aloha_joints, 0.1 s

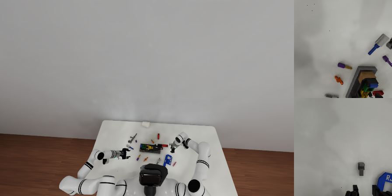R joints 58 81 -155 -64 90 56 -227, 362 -211 65, 2 9 -100, -100 9 -1, 30. L joints 1 -68 105 112 -90 -56 -112, 272 204 183, 23 -62 -75, 97 12 19, 43. Camera -51 22 1338, 66 3 -75, 4 -100 0
[0.017, -1.186, 1.839, 1.958, -1.567, -0.978, -1.961, 0.70, 1.020, 1.415, -2.713, -1.115, 1.569, 0.986, -3.958, 0.49]

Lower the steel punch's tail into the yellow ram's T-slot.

[0.017, -1.186, 1.839, 1.958, -1.567, -0.978, -1.961, 0.71, 0.968, 1.409, -2.711, -1.081, 1.575, 0.962, -4.033, 0.50]
